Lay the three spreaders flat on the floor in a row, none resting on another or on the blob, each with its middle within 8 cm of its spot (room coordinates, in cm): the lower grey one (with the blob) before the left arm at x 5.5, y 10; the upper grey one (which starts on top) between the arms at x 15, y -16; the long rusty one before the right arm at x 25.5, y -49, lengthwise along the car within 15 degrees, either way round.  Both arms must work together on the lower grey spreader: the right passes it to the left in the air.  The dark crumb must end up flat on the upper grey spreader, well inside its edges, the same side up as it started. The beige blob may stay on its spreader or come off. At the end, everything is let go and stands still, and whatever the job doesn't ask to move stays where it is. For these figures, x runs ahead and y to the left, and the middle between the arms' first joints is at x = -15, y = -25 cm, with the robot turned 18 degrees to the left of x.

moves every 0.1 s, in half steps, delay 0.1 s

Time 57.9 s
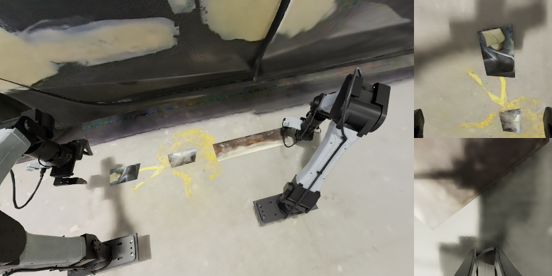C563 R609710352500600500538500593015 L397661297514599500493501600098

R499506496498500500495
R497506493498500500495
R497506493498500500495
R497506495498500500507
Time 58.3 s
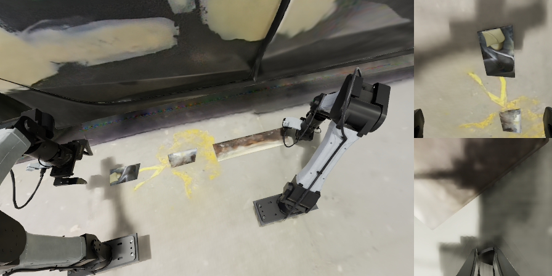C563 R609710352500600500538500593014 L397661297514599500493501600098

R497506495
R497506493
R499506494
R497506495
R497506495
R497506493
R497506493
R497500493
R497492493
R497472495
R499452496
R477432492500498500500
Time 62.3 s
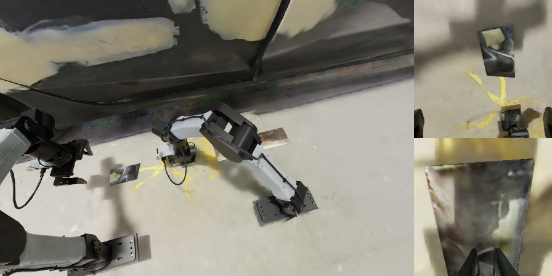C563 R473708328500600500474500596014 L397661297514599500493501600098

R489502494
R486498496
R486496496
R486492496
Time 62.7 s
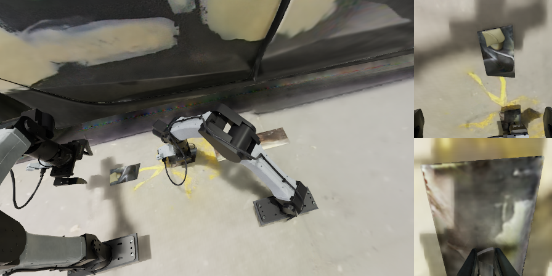C563 R473710328501600500474500597014 L397661297514599500493501600098

R486490496
R485490496
R486490496
R486492496
R492494497
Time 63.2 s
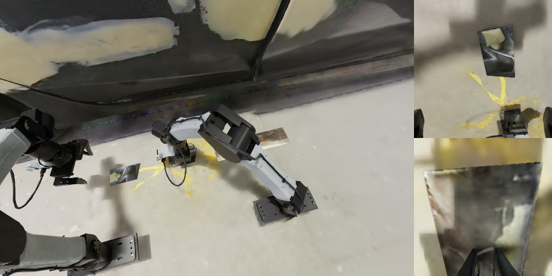C563 R472709327500600500474500597014 L397661297514599500493501600098

R496494499
R500496500
hold
hold
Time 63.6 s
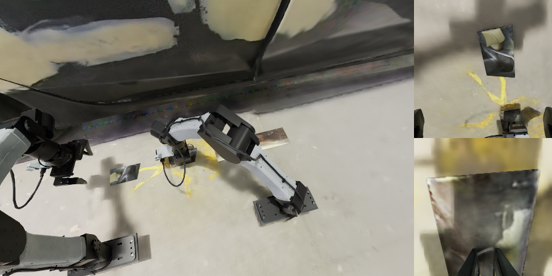C563 R471709327499600501475499597014 L397661297514599500493501600098

hold
R500498500500500500519
R500498500500500500519
R500498500500500500512
R500498500
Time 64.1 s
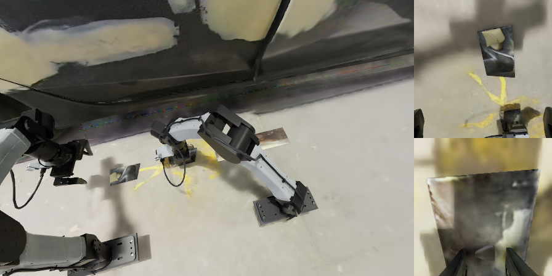C563 R471709327499600501475499597032 L397661297514599500493501600098

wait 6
R500490502
R500482500
R500466500
R500448502
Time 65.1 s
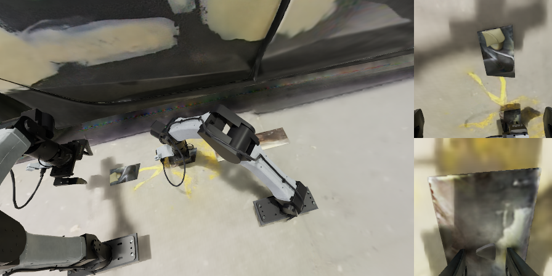C563 R472709327501600500475500597032 L397661297514599500493501600098

R502414500
R504384499
R509374497503500505540
R515380494502500502540
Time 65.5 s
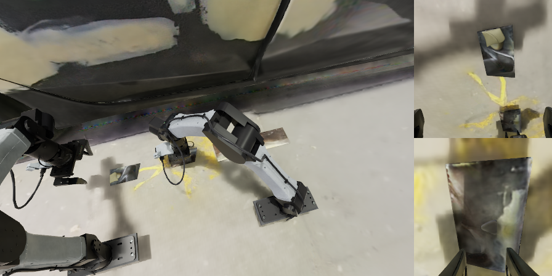C563 R472697326500600500475500597051 L397661297514599500493501600098

R520408491500500500540
R522428489498500498526
R520450491498500498517
R513460494500500500505
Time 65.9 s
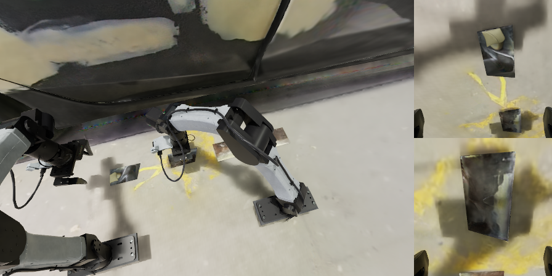C563 R475685325500600500475500597097 L397661297514599500493501600098

R507468497
R502474500
R502478500
R500482500
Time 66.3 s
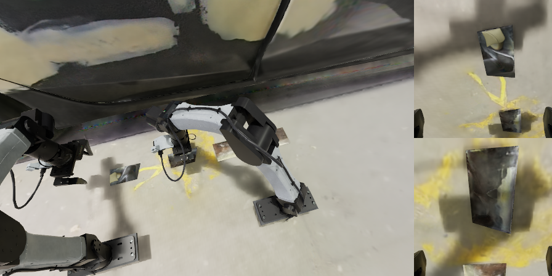C563 R475684325501600500475500597097 L397661297514599500493501600098

R500482502
R500482502
R500484500
R502490500
hold
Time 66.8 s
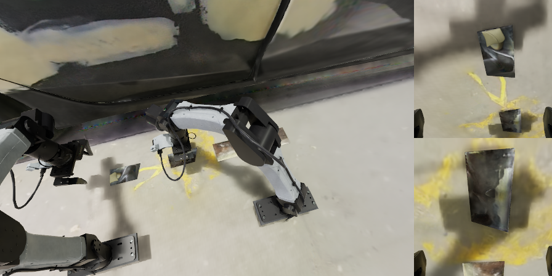C563 R475681325499600501475499597097 L397661297514599500493501600098

R504506499
R504508499
R504508499
R504508499
R504506499
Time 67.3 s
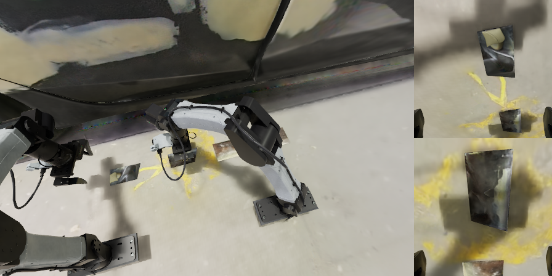C563 R475681325499600501475499597097 L397661297514599500493501600098

R500504500
hold
hold
hold
